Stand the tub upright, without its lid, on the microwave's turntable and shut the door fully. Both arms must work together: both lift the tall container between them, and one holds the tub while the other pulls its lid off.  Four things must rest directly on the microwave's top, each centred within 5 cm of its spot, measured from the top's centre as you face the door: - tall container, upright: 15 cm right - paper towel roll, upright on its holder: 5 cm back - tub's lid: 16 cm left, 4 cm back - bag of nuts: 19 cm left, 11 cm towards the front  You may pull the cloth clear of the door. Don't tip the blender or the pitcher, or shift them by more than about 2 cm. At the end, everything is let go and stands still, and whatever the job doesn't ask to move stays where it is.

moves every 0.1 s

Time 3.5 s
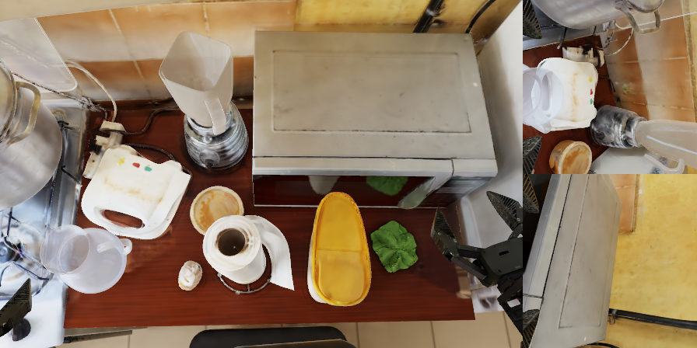C571 R589687303471528592595498531095e588707176 L396690271527557577595499467095e414701174

R498504502500499496500 L512508495499506503500
R497509503501498492500 L524516491497512506500
R494515503501497490500e516481475 L538527485495518509491
R493519503500496490500e520477475 L547533481494522511491e515485459
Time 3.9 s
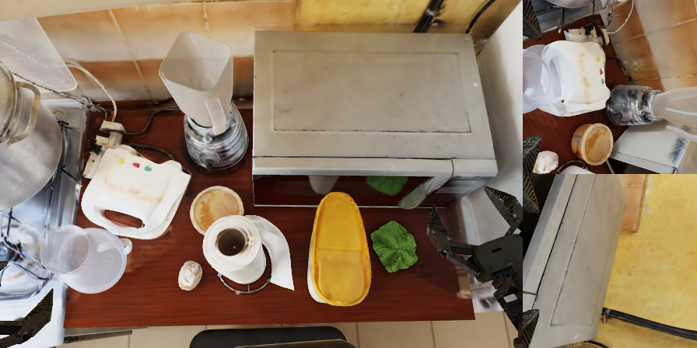C571 R588689305472527592593485533095e592703170 L408697268535563569586507449092e419701167

R491524503499495488500 L552537479494524511487e513477453
R492524504500496486500 L550538476494524512491
R489525503500495485500e522478486 L552538477496524511489
R489525502500495485500e524477489 L553537479498525511492e503469467
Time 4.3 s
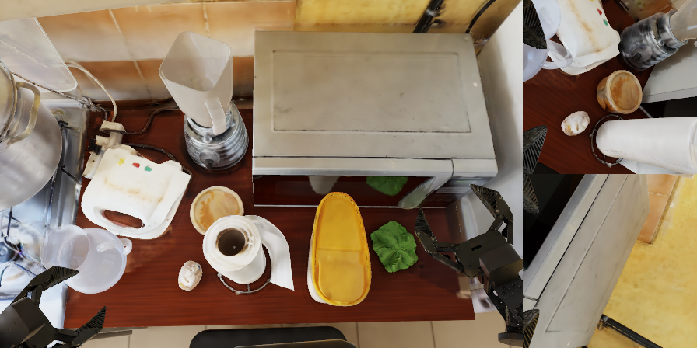C571 R585697307473530592586465537095e599695165 L429711261543574552560519423078e424692153

R489526500500495485494 L554536480499526509488e495465472
R488524500501495485494 L554537479500526509491
R488525498501495485493 L555536481502526508487
R487524496501495485495 L556534481503527506490
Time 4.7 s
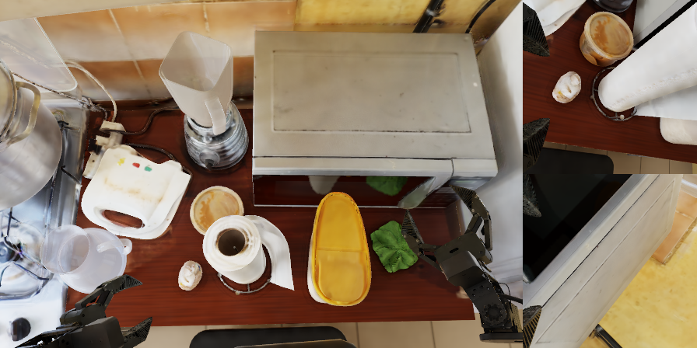C571 R581705307475532591573444540088e606688162 L450725256548579537525529407065e420681146

R487525491502495485494 L556533483505527504485
R485525488503495486500 L555533485507527503489
R485528485503495486494 L555531487509526501483
R485527483503495486500 L554529489510525500488
